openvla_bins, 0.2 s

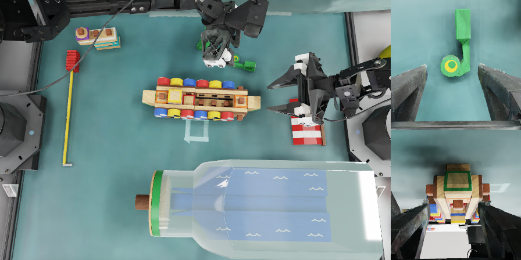R 183 -76 619, -71 11 70, -5 98 -20, 45. L 96 -197 681, 48 31 82, -27 94 -20, 47. Camera 667, 1 -21 -98

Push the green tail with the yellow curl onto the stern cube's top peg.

128 128 128 128 128 128 176 132 131 139 127 127 128 186
